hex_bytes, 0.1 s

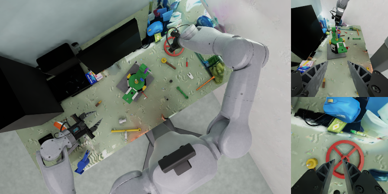R 170 1083 364, -21 96 19, 70 1 71, 17. L -234 903 -54, 60 58 55, 67 0 -74, 46. Camera 1154, 0 100 4, 100 0 0

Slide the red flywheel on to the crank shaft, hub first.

7FC7FB7FE80B7F47EECB98008008008008008006D7
